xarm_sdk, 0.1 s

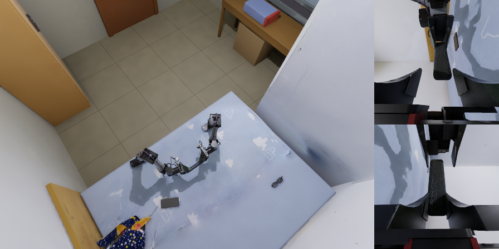R 338 -43 164, 12 99 -1, 0 1 100, 37. L 319 70 178, 6 -100 1, 2 -1 -100, 87. Camera 731 -286 2039, -38 21 -90, 48 88 0
right.set_servo_cartesian([338.4, -42.7, 164.4, 90.8, -0.1, 173.3])
right.set_gripper_position(359)
left.set_servo_cartesian([318.6, 70.1, 177.8, -89.2, 1.3, -176.6])
left.set_gripper_position(850)

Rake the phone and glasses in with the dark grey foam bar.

right.set_servo_cartesian([338.4, -42.7, 164.5, 90.8, 0.1, 173.3])
right.set_gripper_position(0)
left.set_servo_cartesian([330.2, 53.8, 166.0, -90.9, -1.2, -173.6])
